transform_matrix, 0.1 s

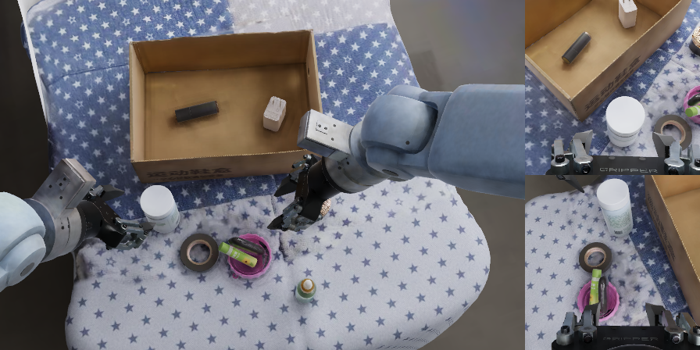R 457 -69 113, 4 47 -88, 92 -36 -16, 51. L 493 127 123, 29 -40 -87, -82 -57 -1, 67. Camera 171 5 1118, 32 -6 -94, -19 -98 0
right matrix: 0.394 0.918 0.038 0.457 0.803 -0.364 0.472 -0.069 0.448 -0.155 -0.881 0.113; gripper: 0.051
left matrix: 0.493 -0.821 0.289 0.493 -0.715 -0.571 -0.402 0.127 0.495 -0.008 -0.869 0.123; gripper: 0.067

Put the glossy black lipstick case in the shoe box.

right matrix: 0.384 0.923 0.019 0.431 0.794 -0.341 0.504 -0.063 0.472 -0.178 -0.863 0.095; gripper: 0.050
left matrix: 0.495 -0.820 0.288 0.487 -0.713 -0.572 -0.405 0.126 0.497 -0.005 -0.868 0.123
